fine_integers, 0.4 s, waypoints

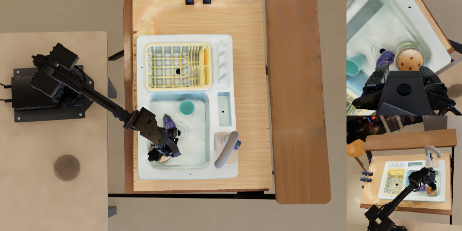R 259 -191 107, 1 -1 -100, -69 -72 0, 55. Camera 274 -295 1229, 2 16 -99, 100 -8 0
25931,-19094,10699,29093,-11710,274,5481

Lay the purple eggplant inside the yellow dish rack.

27763,-14273,10680,24653,-18157,1231,5558
